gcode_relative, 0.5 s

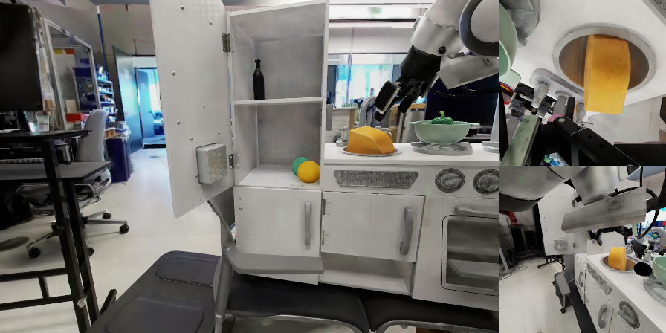R 717 -129 105, 61 -10 -79, -10 97 -21, 83. Camera 230 390 130, 93 -29 -23, -30 -95 -4

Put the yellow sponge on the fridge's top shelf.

G91 G1 X32.5 Y-5.2 Z-41.9 A0.0 B0.0 C0.0 S82.0
